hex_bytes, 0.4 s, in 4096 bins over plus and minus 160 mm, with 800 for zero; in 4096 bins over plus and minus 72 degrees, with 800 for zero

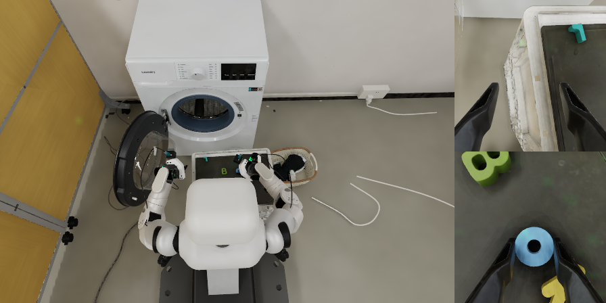R 65 1129 486, -53 81 26, 44 0 90, 26. L -197 1045 470, 23 73 64, 97 -24 -7, 40. Camera 1608, 1 89 46, 100 -1 0

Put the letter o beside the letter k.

7F380080D8018017FF885800800800800800800069
